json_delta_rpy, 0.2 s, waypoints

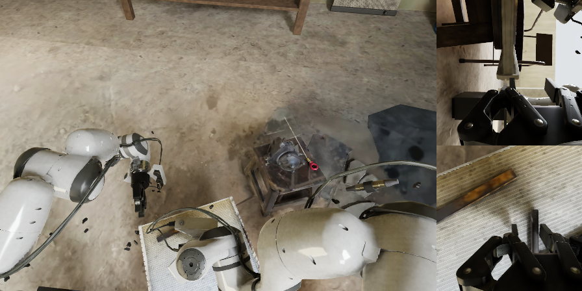R 249 36 47, 34 3 -94, 5 -100 -2, 42. L 350 288 53, -96 -27 1, 1 -2 100, 54. Camera 35 -45 978, 58 5 -81, 9 -100 0

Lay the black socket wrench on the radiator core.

{"right": {"position": {"x": 1.3, "y": -0.6, "z": 62.1}, "rotation": {"roll": -0.1, "pitch": -0.2, "yaw": -0.2}}, "left": {"position": {"x": -0.1, "y": 0.2, "z": 0.6}, "rotation": {"roll": 0.2, "pitch": -0.4, "yaw": 0.1}, "grip": 0.60}}
